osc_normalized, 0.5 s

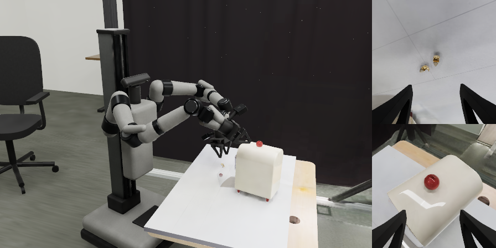R 671 -49 259, 51 66 -55, 79 -62 -1, 62. L 478 140 63, 22 -4 -97, 11 99 -2, 53. Base. Camera 1170 -1187 764, -53 77 -34, 82 57 0

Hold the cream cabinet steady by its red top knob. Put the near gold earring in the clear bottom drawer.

[0.104, 0.119, -0.045, -0.001, -0.012, 0.007, -0.32, 0.007, 0.018, -0.083, 0.008, -0.055, -0.389, -0.09, 0.000, 0.000, 0.000]
